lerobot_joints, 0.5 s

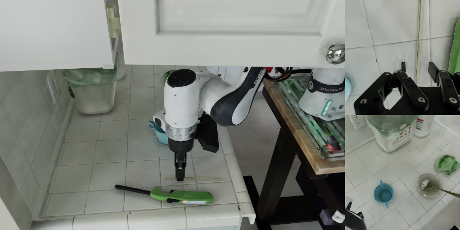R joints 23 41 3 -97 -4 138 37, 607 295 25, 0 0 -100, 15 99 0, 48. Camera 695 904 740, -8 -78 -62, -99 11 0
{"j1.pos": 23.2, "j2.pos": 40.7, "j3.pos": 3.0, "j4.pos": -97.3, "j5.pos": -3.5, "j6.pos": 137.9, "j7.pos": 36.7, "grip.pos": 55}

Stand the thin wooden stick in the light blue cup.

{"j1.pos": 23.6, "j2.pos": 43.3, "j3.pos": 2.8, "j4.pos": -95.0, "j5.pos": -3.9, "j6.pos": 138.3, "j7.pos": 37.0, "grip.pos": 55}
